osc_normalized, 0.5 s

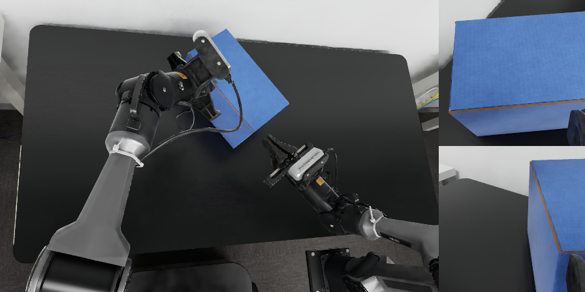R 320 -112 180, 82 54 -21, 54 -84 -5, 4. L 436 25 245, 37 -65 -67, -88 -48 -1, 0. Camera 163 197 850, 22 -27 -94, -12 -96 25

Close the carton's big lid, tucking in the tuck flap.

[-0.107, -0.192, 0.102, -0.001, -0.011, 0.007, 0.00, -0.143, 0.386, 0.085, 0.000, 0.012, 0.001, -0.01]
